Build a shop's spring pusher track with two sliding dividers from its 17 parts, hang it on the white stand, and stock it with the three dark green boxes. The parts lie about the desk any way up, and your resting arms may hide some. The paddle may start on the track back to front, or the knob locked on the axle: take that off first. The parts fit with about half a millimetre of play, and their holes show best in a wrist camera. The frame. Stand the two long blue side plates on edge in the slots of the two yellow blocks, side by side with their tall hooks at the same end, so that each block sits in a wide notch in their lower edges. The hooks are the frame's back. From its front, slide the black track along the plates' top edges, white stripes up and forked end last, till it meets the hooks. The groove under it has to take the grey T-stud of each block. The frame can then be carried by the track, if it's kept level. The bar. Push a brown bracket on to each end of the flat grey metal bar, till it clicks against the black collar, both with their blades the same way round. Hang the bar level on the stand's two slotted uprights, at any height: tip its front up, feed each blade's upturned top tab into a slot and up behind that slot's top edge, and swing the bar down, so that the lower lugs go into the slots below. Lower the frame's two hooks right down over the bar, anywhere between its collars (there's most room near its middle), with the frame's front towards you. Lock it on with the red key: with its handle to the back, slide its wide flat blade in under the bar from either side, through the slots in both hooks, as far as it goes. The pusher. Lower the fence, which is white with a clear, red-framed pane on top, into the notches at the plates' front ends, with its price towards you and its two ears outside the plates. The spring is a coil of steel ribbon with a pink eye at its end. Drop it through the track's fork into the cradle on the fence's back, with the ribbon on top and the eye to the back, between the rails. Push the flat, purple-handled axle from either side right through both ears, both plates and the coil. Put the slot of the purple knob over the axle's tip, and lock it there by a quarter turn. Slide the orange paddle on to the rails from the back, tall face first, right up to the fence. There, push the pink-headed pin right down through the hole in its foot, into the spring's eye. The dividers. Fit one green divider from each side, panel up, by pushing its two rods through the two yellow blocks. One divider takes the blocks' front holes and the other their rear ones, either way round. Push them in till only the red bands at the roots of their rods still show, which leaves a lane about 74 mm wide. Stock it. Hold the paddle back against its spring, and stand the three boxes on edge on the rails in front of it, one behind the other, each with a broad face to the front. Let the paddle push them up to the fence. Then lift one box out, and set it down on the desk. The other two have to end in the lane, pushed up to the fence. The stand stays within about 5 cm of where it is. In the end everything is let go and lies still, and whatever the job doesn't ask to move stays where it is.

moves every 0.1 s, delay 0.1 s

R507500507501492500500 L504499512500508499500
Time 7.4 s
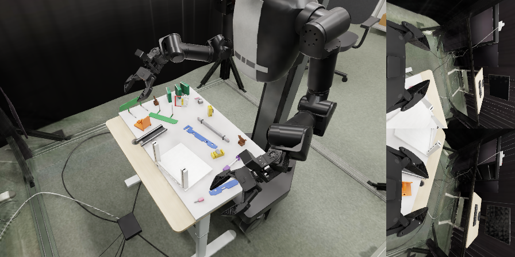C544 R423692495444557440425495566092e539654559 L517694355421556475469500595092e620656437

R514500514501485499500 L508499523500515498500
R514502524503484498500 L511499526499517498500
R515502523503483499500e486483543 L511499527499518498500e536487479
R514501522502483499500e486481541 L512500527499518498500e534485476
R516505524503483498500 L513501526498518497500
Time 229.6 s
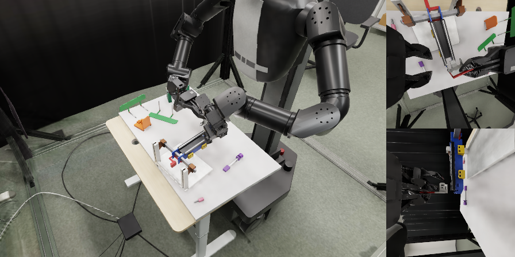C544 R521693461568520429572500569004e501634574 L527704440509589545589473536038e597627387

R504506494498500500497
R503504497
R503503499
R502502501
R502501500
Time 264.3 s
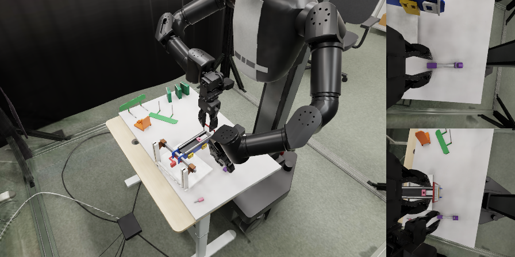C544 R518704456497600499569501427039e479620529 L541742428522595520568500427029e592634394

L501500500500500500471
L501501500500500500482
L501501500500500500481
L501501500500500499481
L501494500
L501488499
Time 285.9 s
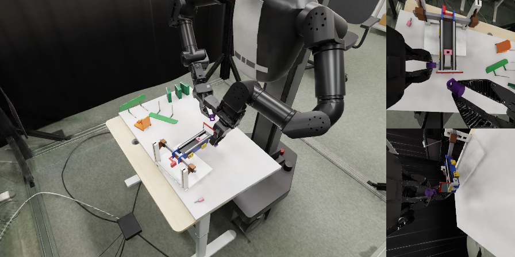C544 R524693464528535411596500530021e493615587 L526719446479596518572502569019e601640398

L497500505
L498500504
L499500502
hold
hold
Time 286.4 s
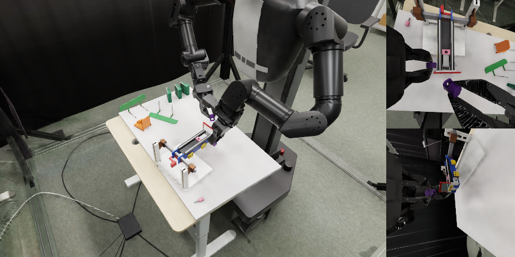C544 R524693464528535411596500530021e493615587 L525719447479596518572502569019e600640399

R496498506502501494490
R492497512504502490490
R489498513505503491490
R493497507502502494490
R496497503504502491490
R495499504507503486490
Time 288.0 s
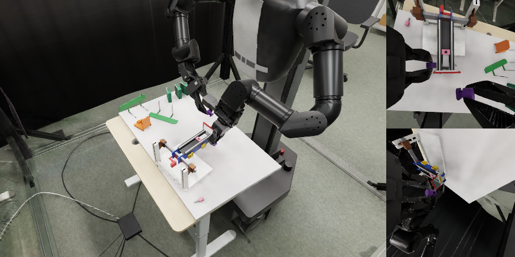C544 R521692471544539419568427501021e490608588 L525719447479596518572502569019e599640399

R496499500509504485490
R496498499509504485490
R496499500510503486490
R495499499510503486490
R494499499509504486490
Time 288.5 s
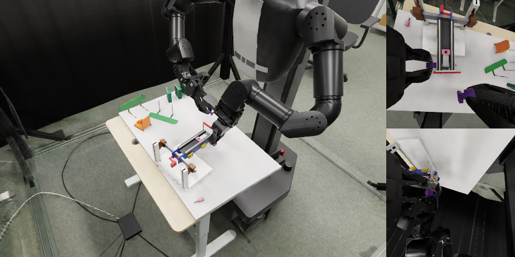C544 R521692472550539423543411483021e488609585 L525719447479596518572502569019e599640399

R495500500510504486490e498506494
R496500500511504486490
R496499499510504486490
R497500501511503486490
R496500500511504487490
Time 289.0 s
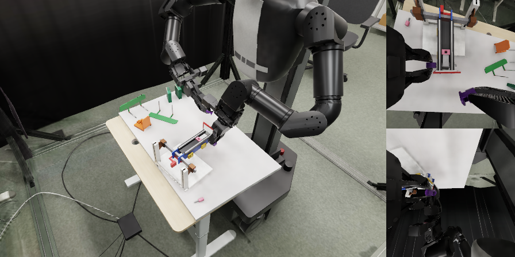C544 R520692473557539428513409461021e486611581 L525719447479596518572502569019e599640399

R496500500511504487490
R498500502512503486490
R497500501507502493490
R498501500
hold
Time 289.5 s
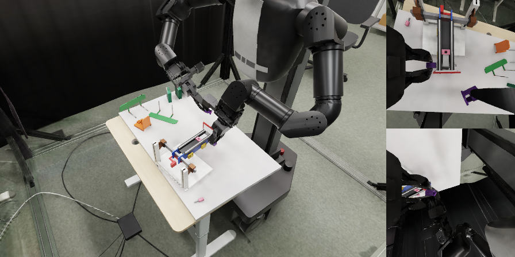C544 R519692473560540431496415448021e484613577 L525719447479596518572502569019e599640399

hold
hold
R499499501505501494490
R499499502511503488490
R497501501512504487490
R498501501512504487490
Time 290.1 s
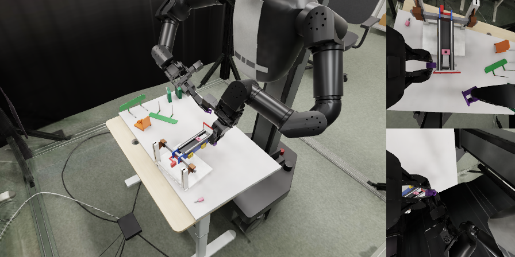C544 R519692474563540433483423438021e484614575 L525719447479596518572502569019e599640399

R499501502513504487490
R499500502513503487490
R499500502513503488490
R499500501513503488490
R499501502514503488490
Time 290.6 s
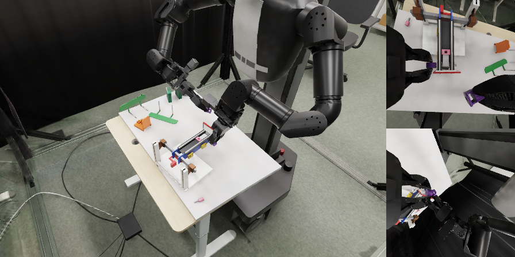C544 R519692475568540439462448424021e482614572 L525719447479596518572502569019e599640399

R499502502514504488490
R499500501513504489490
R500500502514503489490
R500498501514503489490e501500502
R500498501514503489490e502501503
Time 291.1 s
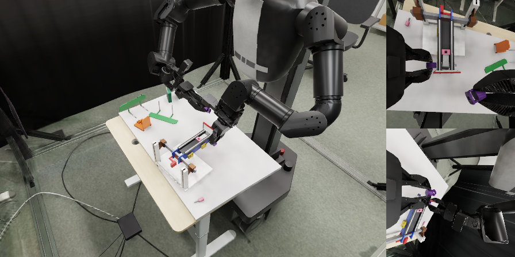C544 R518693476572541444450476417021e482614571 L525719447479596518572502569019e599640399

R499498500513504489490
R498500500514504489490
R496504500514504489490
R495506499514504490490
R491513498515503490490
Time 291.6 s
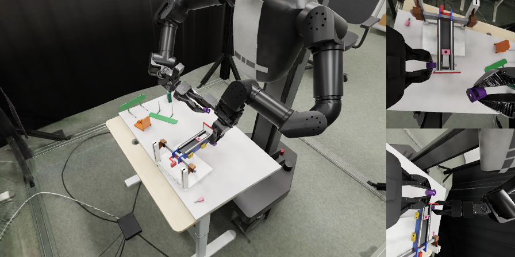C544 R517695476577540450442514420021e481615569 L525719447479596518572502569019e599640399

R487517496515503490490
R484523495515504491490
R483526495515504491490
R482527495516503492490
R483527495516503492490
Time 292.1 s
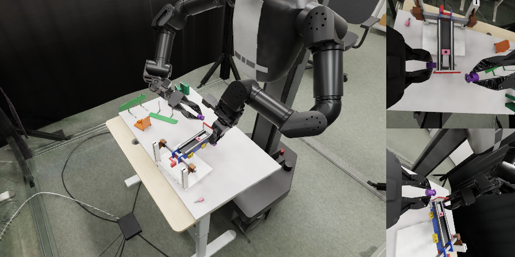C544 R510704475581539456442543430021e480619559 L525719447479596518572502569019e599640399

R489516496509502495490
R490514497507502497490
R490516498509503495490
R490516496509502495490
R493512497507501497490
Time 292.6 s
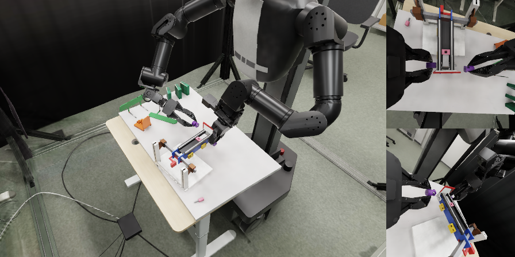C544 R505714474584538461445561443021e482625547 L525719447479596518572502569019e599640399

R498507494504502499490e505507491
R501505493503501499490e505506495
R503503491
R503502491501501499490
R502503494502501499490
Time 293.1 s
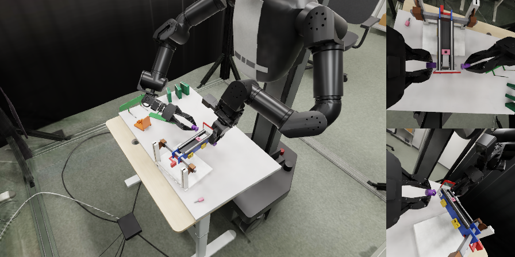C544 R505717471584538463447567448021e484629541 L525719447479596518572502569019e599640399

R502503493502501499490
R502503493502501499490
R501501496
hold
hold
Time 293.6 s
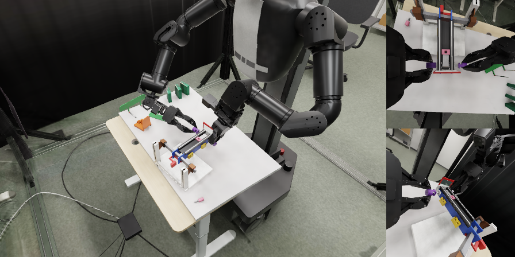C544 R506718469585538463447569450021e485630538 L525719447479596518572502569019e599640399

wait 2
R500500499
R500499498499501499490
R501499497
R501500498
R502500497
R502500497
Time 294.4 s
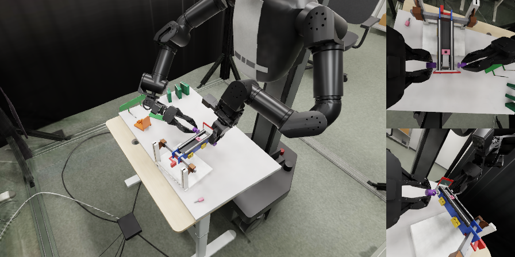C544 R506718468585537462447569451021e485630538 L525719447479596518572502569019e599640399

R503500496
R503499497
R503499497
R502500497
R502500497
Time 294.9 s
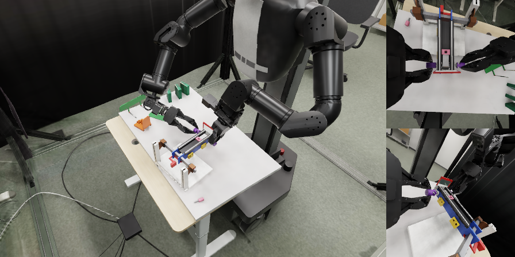C544 R507718467585537462447569450021e485630538 L525719447479596518572502569019e599640399

R502500497
R502500497
R502500498
R501500498
hold
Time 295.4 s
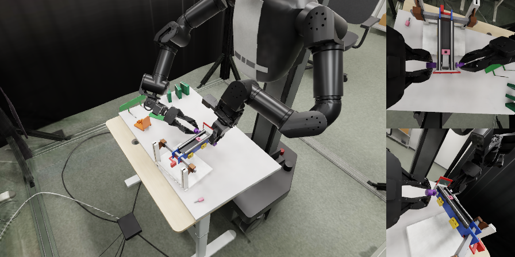C544 R507718466585537462447569450021e485630538 L525719447479596518572502569019e599640399

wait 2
R501500498
R502500498
R502500498
R502500498
R502500498
R502500498
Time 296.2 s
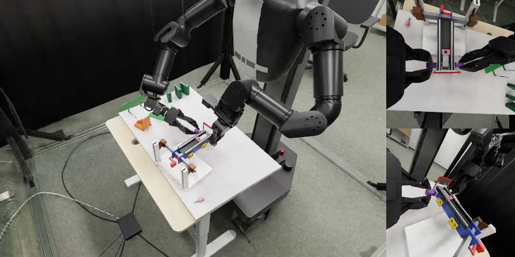C544 R508718466585537462447569450021e485630538 L525719447480596518572502569019e599640399

R502500498
R501500499
hold
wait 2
R500501500494500506490
R500501500488500512490
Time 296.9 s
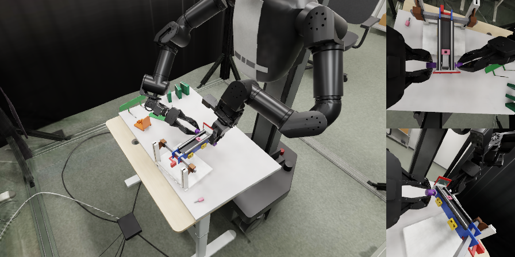C544 R508718465584538461446567449021e485630539 L525719447480596518572502569019e599640399

R500500502487500513490
R500500502487500513490
R500501502487500514490
R500501502487501513490
R500501502487501513490
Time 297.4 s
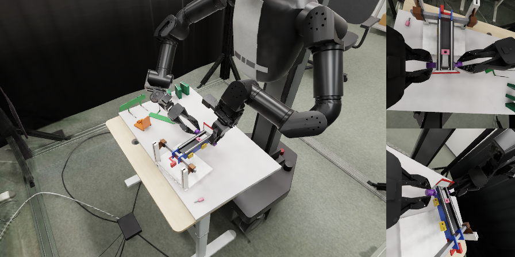C544 R508718464573547451433537436021e484627551 L525719447479596518572502569019e599640399

R500501502487500514490
R500501502487500514490
R500501502488501513490e508502519
R500501502488501513490e509504517
R500501502487501513490
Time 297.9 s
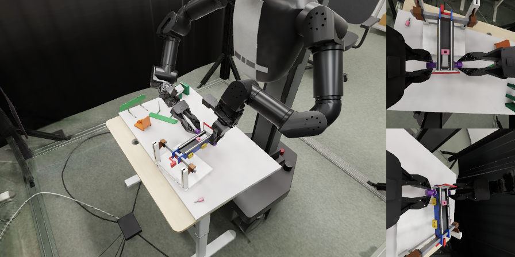C544 R508718464559550437428498431021e486626561 L525719447479596518572502569019e599640399

R500502502487500513490
R500502502487500513490
R500502502488501513490
R499502502488501513490
R499501501487500513490
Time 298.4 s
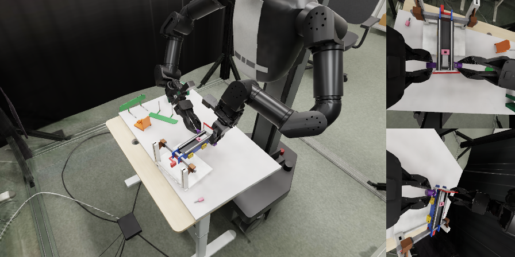C544 R508718464547547426431467435021e489628565 L525719447480596518572502569019e599640399

R499501501487500514490
R499501501487501514490
R499500500487501513490
R499499500487500513490
R499500500487500513490
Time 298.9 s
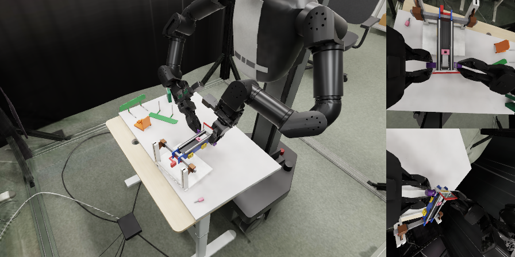C544 R508718464536538415444435448021e491630567 L525719447479596518572502569019e599640399

R499500500493500507490e507506504
Re505503503
hold
hold
hold
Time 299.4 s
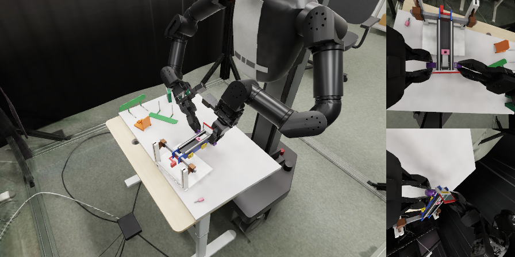C544 R508718464533533412451426454021e493631568 L525719447479596518572502569019e599640399

R500500500500501500515 L501500500500499500514
R500500500500501500515 L501500500500499500514
R500500501500500500512 L500501500500500500512
R500501501500500500505 L499500498499500500506
R500501501 L499500497
L499500497
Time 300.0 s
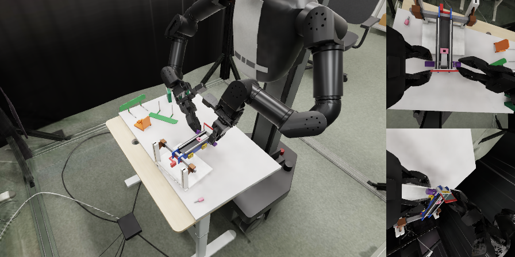C544 R507718464532533411450426455034e493631569 L526719448480596519572502569032e599640399

L499501497
L499501497
L499501497
L499500497
R495495513 L501491495
R490491526501500500500 L503481494
R477494528508501502500 L502477493
R470496521513502502500 L501478493
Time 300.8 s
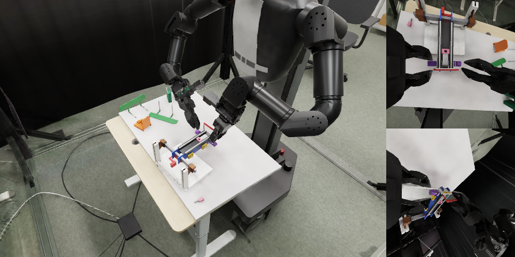C544 R504717473532538413450429450034e492627573 L528713448481596520573500569032e599639397

R474494511509502502500 L499484490
R473497509510501502500 L494490489
R470501511515502502500 L495497491
R474498507510502503500 L498500495
R476496506510501502500 L499501496
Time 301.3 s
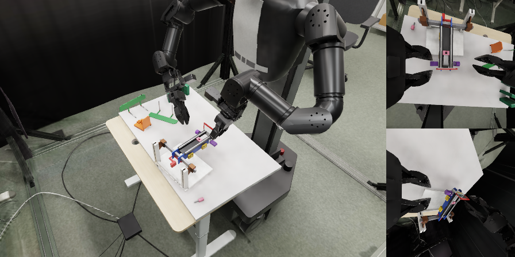C544 R490717478528557422451439438034e489618579 L528709447480596519573502569032e596634392

R470500510515502502500 L499501496
R473497506510503503500 L499501496e498493494
R476497506510502503500 L499501496e497491492
R472500511515502503500 L498500493
R474497506510503503500 L499500495
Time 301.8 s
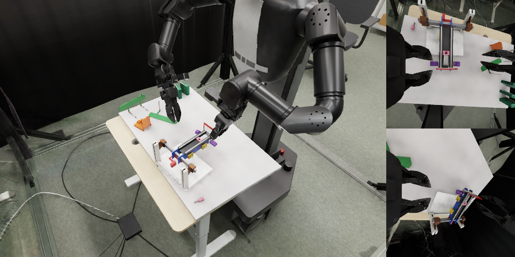C544 R477719484523576439450455426034e487613581 L528709447480596519572502569032e595632391

R475496504509503503491e499497500 L499501497
R471500511514503503491 L499501497
R476497505509502503493 L499501497e496490492
R476497504510502503500 L499500497e494488491
R470500510515504503500 L498501492
